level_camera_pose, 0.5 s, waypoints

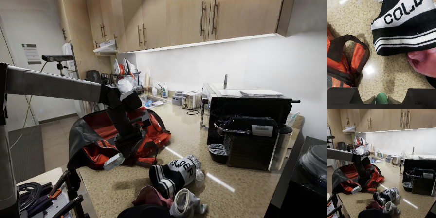R -157 340 453, 31 95 7, 18 2 -98, 22. Camera 471, -1 33 94, 100 3 0
R461585363531595507518502402022

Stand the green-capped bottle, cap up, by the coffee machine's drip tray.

R496558365566565538550499414012
